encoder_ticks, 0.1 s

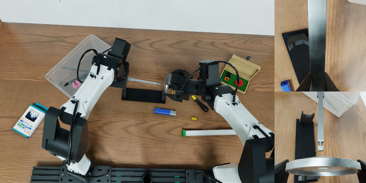R joints 12 89 55 -17 -42 -64, 347 -64 178, 34 76 -56, 92 -14 36, 76. L joints -20 100 82 -52 0 -99, 378 122 164, 32 -11 -94, 93 -14 34, 14. Camera -23 57 933, 41 0 -91, 4 -100 2
2184,3058,2673,1858,1566,1316,76,1826,3190,2976,1459,2053,919,14

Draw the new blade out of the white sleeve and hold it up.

2193,3065,2673,1858,1579,1323,62,1826,3190,2976,1459,2053,919,0
